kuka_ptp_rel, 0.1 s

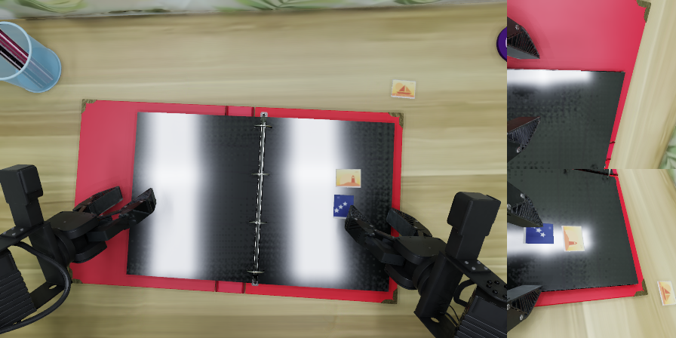R joints 33 -35 0 -135 -82 47 -40, 273 -175 32, 45 30 -84, -6 -93 -36, 71. L joints 27 36 12 -126 78 62 19, 305 221 32, 44 -40 -80, -5 -90 42, 70. Camera 308 -8 720, 6 4 -100, 0 -100 -4

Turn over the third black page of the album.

R: PTP_REL {A1 0.77, A2 -0.17, A3 -0.93, A4 0.13, A5 -0.32, A6 -0.26, A7 1.64}
R: GRIP(70.4)
L: GRIP(70.3)
